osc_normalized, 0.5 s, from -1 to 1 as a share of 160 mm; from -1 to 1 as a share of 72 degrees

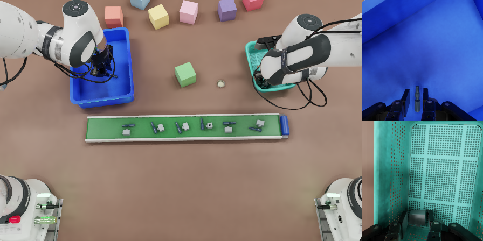R 428 -299 21, -3 11 -99, 24 -96 -11, 33. L 480 300 34, 0 0 -100, 93 -36 0, 22. Camera -86 0 1038, 34 2 -94, 0 -100 -2

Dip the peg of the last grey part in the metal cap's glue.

[0.000, 0.003, 0.025, 0.003, -0.004, 0.002, 1.00, 0.000, 0.000, 0.000, 0.000, 0.000, 0.000, 0.50]
